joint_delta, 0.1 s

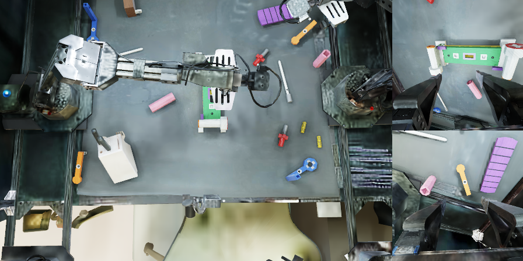R joints -52 -19 32 0 76 -75, 203 -317 165, 2 -1 -100, 92 40 1, 62. L joints -6 32 -32 17 91 -6, 16 -29 157, 29 0 -96, -96 2 -29, 60. Camera -291 28 1039, 18 1 -98, -1 -100 -1

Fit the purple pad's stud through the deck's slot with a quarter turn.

R469559471503469514501 L441504513549492451501
